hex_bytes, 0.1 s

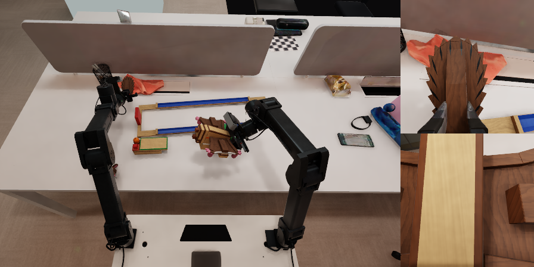R 93 707 401, -87 40 -30, -21 24 95, 31. L -350 799 734, 10 48 87, 97 -24 2, 22. Camera 915, 2 85 53, 100 -2 0

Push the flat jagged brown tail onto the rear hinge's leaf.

8017F6801800800800FFF82C8A07D477E8517EEFFF
